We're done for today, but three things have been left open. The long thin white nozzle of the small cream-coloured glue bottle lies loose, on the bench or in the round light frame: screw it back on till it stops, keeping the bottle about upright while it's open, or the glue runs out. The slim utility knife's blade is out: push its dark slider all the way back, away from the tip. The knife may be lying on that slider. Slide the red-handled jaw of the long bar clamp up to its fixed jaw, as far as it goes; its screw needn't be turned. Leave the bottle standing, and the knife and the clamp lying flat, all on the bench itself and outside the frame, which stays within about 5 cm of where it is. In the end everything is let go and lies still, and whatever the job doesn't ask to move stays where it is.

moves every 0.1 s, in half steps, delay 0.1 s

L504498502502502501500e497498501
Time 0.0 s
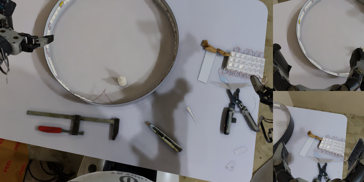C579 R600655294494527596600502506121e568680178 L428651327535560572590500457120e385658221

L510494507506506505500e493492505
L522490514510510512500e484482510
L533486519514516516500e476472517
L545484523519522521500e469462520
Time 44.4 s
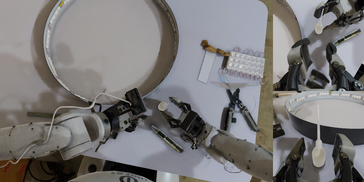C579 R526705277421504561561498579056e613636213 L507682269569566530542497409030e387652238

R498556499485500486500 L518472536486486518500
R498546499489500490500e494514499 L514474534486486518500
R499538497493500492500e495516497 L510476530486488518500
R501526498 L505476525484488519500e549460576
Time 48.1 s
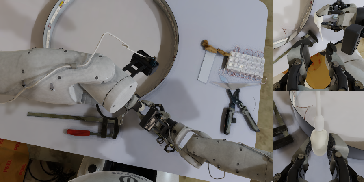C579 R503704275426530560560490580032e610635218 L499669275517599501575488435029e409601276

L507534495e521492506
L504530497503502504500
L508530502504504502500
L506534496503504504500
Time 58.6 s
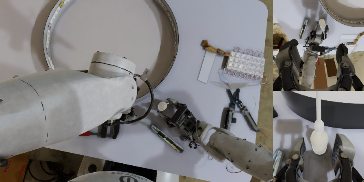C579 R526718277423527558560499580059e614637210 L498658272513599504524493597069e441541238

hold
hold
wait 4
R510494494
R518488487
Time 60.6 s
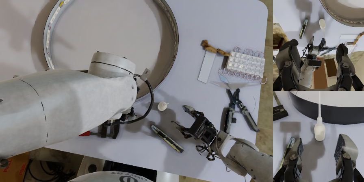C579 R538705268423527558560499580064e621626194 L498658272513599504524493597069e441541238

R504486497e504498479
R504486497e502498479
R504486497
R501492498
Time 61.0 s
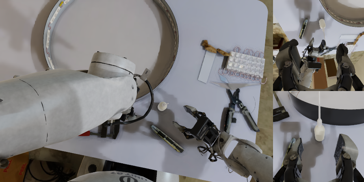C579 R539703267423527558560499580064e622625191 L498658272513599504524493597069e441541238

R500496500
hold
hold
hold
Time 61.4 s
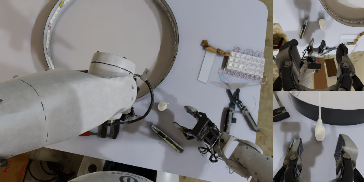C579 R539703267423527558560500580064e622625191 L498658272513599504524493597069e441541238

hold
hold
hold
hold
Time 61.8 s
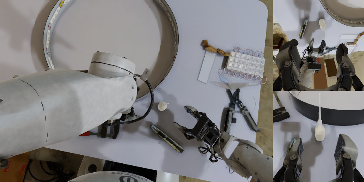C579 R539702267423527558560500580064e622625190 L498658272513599504524493597069e441541238

hold
hold
hold
hold
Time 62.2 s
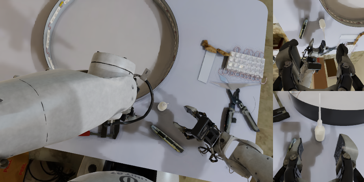C579 R539702267423527558560499580064e622625190 L498658272513599504524493597069e441541238

hold
hold
hold
hold
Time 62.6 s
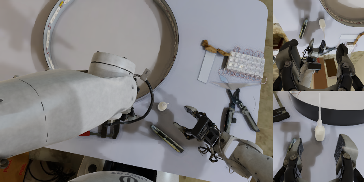C579 R539702267423527558560499580064e622625190 L498658272513599504524493597069e441541238

done
